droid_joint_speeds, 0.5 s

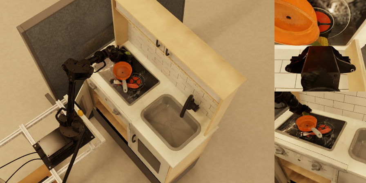R joints 27 25 16 -56 18 -107, 404 155 33, 66 2 -75, -5 100 -2, 33. Camera -107 -574 1390, 28 36 -89, 79 -62 0

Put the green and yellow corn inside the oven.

[0.23, -0.42, 0.24, 0.30, 0.44, -0.18, 1.00]
